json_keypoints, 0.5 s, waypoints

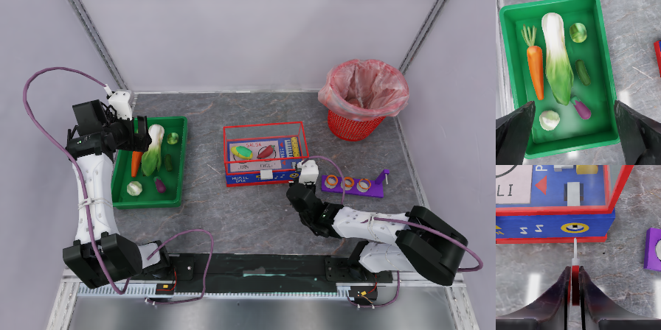R 252 -129 70, 89 7 -46, 8 -100 -1, 7. L 327 365 258, 76 -9 -64, -13 -99 -1, 81. Camera -159 7 949, 49 3 -87, 1 -100 -3
{"right": {"points": [146.2, -137.8, 124.9, 251.4, -115.4, 69.9, 253.5, -142.7, 69.5]}, "left": {"points": [235.8, 375.8, 335.4, 320.8, 314.7, 258.0, 333.5, 415.1, 258.8]}}

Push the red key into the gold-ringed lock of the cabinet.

{"right": {"points": [157.0, -136.4, 125.3, 261.7, -118.2, 68.8, 263.2, -138.1, 68.7]}, "left": {"points": [235.8, 375.8, 335.4, 320.8, 314.6, 258.0, 333.6, 415.0, 258.8]}}
